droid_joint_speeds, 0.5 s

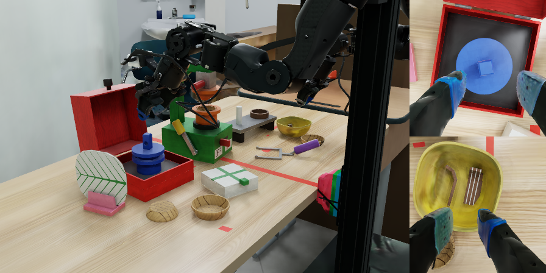R joints -3 37 -1 84 37 2 -57, 282 -299 96, 41 -1 -91, -3 -100 -1, 18. L joints -27 -12 2 76 -12 4 71, 412 203 167, 53 3 -85, 7 -100 1, 41. Camera -266 912 470, 56 -75 -34, -80 -60 -1

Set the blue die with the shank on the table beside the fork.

[0.00, 0.00, 0.00, 0.00, 0.00, 0.00, 0.00, 0.81, 0.01, 0.00, 0.01, -0.04, 0.01, 0.03, 0.07, 0.57]
